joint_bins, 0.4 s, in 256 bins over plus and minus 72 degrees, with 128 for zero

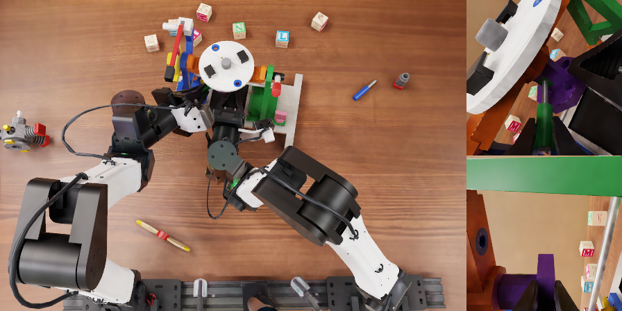R joints 51 135 60 78 61 87, 421 36 116, 98 -17 3, 3 0 -100, 12. L joints -7 98 35 44 38 60, 411 102 144, 68 -70 -24, -60 -33 -73, 11. Camera 37 35 886, 30 0 -95, -1 -100 -1

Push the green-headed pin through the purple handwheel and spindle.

128 128 128 128 128 128 0 126 129 130 128 126 127 0
